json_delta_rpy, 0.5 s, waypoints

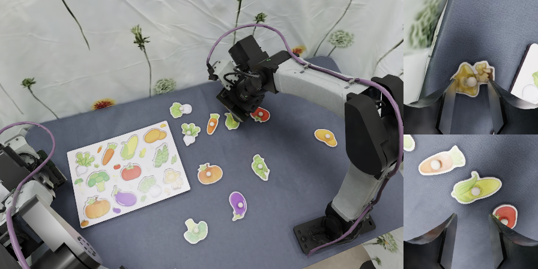R 365 -132 64, 29 24 -93, 61 -79 -2, 43. L 347 422 23, 59 21 -78, 34 -94 0, 43. Camera -13 106 822, 41 -13 -90, -31 -95 0

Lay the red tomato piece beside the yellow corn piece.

{"right": {"position": {"x": -6.3, "y": -65.1, "z": -21.4}, "rotation": {"roll": -2.7, "pitch": 2.9, "yaw": 22.8}, "grip": 0.52}, "left": {"position": {"x": 0.0, "y": -0.1, "z": -0.1}}}
